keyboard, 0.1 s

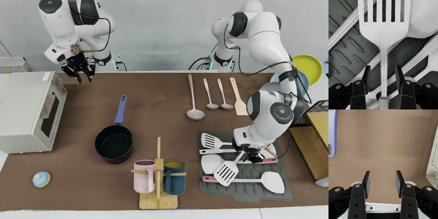R -344 649 618, 0 100 0, -99 0 -11, 42. L 359 811 326, -1 100 0, -70 0 71, 41. Camera 883, 2 82 58, 100 -2 0

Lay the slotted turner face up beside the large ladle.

R> x1 L> f5
